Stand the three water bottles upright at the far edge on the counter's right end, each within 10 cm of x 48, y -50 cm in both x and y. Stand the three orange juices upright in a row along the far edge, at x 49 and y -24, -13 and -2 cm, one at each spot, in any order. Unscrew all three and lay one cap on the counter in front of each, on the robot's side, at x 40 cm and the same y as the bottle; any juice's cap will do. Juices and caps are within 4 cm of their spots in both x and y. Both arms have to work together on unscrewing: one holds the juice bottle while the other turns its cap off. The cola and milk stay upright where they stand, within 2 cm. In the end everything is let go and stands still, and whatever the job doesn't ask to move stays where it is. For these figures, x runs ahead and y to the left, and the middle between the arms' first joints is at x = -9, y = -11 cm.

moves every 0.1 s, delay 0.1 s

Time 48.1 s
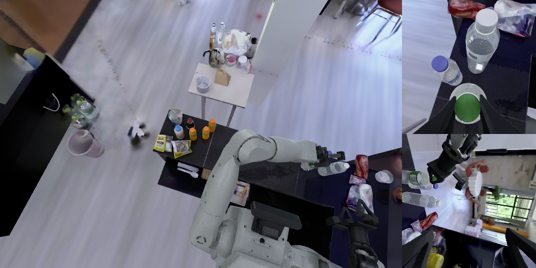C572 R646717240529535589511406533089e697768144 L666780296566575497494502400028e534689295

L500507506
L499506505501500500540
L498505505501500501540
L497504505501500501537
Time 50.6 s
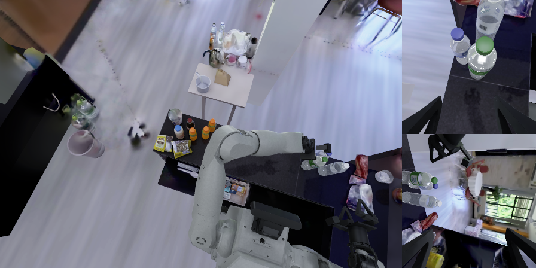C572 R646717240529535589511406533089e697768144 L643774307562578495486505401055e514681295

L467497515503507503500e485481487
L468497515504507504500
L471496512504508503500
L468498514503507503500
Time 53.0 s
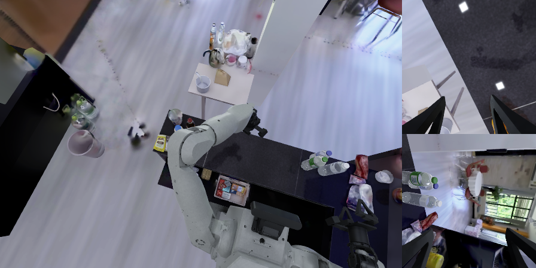C572 R646717240529535589511406533089e697768144 L563782342524597491429511431055e475674289

L466501514502507504500
L468498514503507503500
L468498515503507503500e479506499
L467499515503507503500e478508499
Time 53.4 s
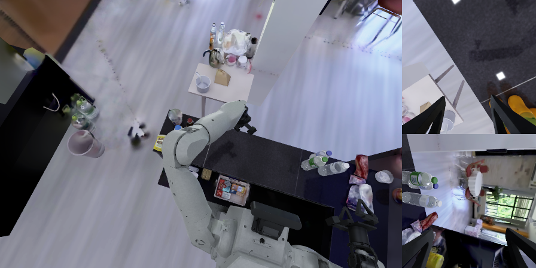C572 R646717240529535589511406533089e697768144 L549784347517598492421509439055e470676288

L466501516502506503500
L466502515502507504500
L467501514503507504500
L468500514503507503500e481507498
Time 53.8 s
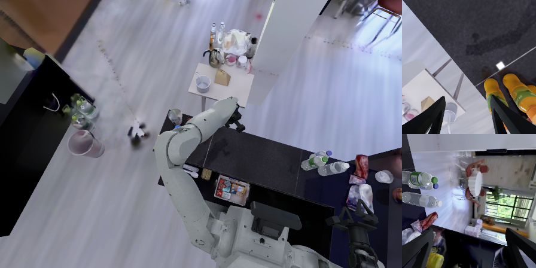C572 R646717240529535589511406533089e697768144 L535786353510599494415505447055e463678288

L470498514503507503500e480509498
L480499510502504502500
L483501507501503501500
L484500507501504502500
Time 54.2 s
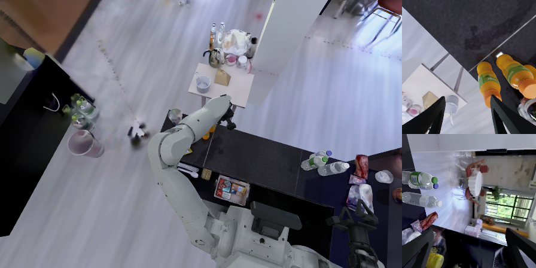C572 R646717240529535589511406533089e697768144 L526786357506600497412504453055e458680287

L484499508502504502500
L485499507502502501500
L492498503
L495497503500502500500
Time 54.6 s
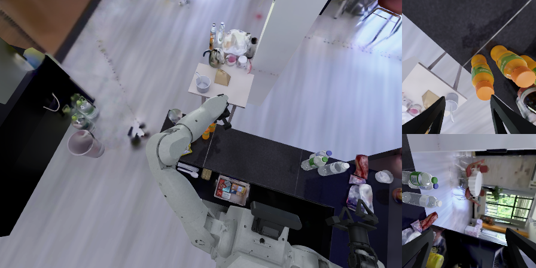C572 R646717240529535589511406533089e697768144 L520787359503600498410502457055e457681287

L494497504501503501500
L493498505501503501500
L493499503501502501500e493504500
L493499503501502501500
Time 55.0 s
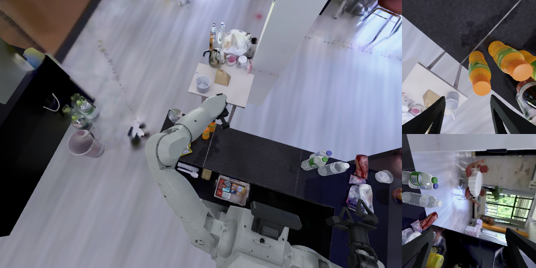C572 R646717240529535589511406533089e697768144 L518787360502600499408501460055e456681287

L492500503
L495499502500501501500
L498498501
hold
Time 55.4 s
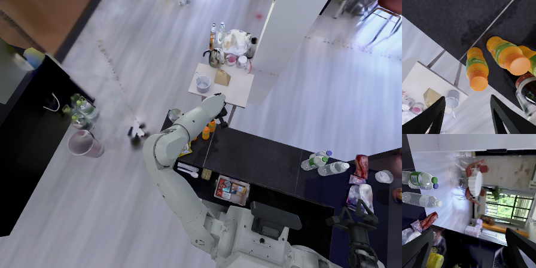C572 R646717240529535589511406533089e697768144 L517787361501600500408501461055e454682287

hold
hold
Re500500500
R500500502e500500501
R499501504500498500500e500501502
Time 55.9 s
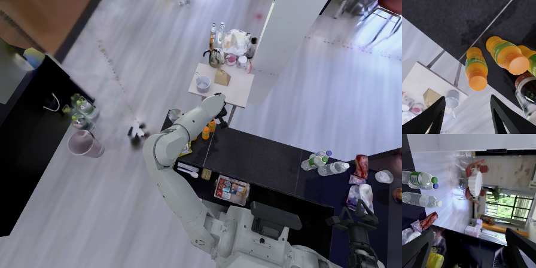C572 R646717240529536589511407534089e697768145 L516787361501600500408501462055e454682287

R498502506499497500500e500502502
R498501507499497501500e501501503
R498501509499496501500e501502505
R497501510500495501500e501503505
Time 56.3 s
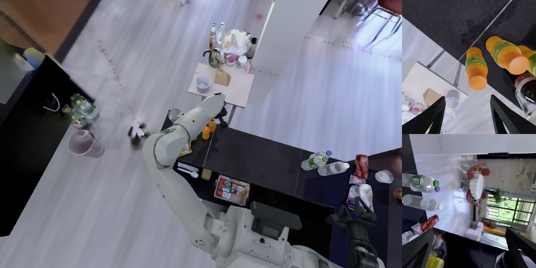C572 R645718244525537589511407536089e698769146 L516787361501600500408501462055e454682287

R496502512500494501500e501504506
R495503514499494501500e501503507
R495504515499493502500e502502507
R494503516500492502500e501503507
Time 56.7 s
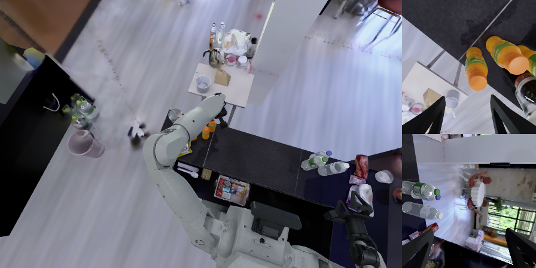C572 R643720249516539591509408538089e698770148 L516787361501600500408501462055e454682287

R493505517499492502500e502504508
R491505518499492503500e502503510
R490504519500491503500e502503510
R488505520500490504500e502503510
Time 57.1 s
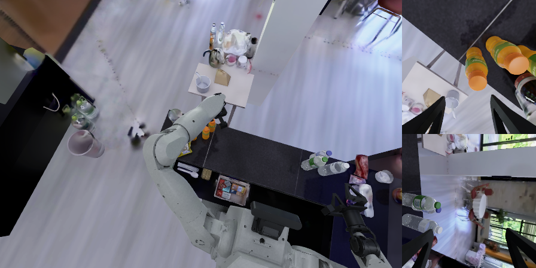C572 R640723257503541591508409540089e699772152 L516787361501600500408501462055e454682287

R487507521500490505500e502504510
R486507521500490505500e502503511
R485507521500489505500e502503511
R484507522501489506500e502503511
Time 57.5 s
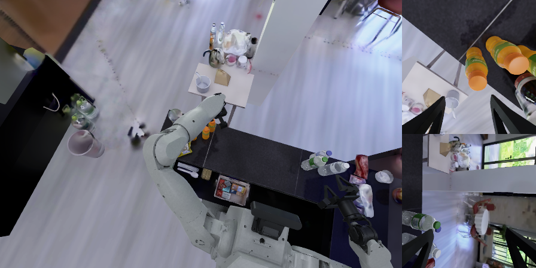C572 R634728266486541590509410543089e699774156 L516787361501600500408501462055e454682287

R484507522501490508500e502503511
R482509521500490509500e502502511
R482509521500490509500e502502511
R482509521500490509500e502502511
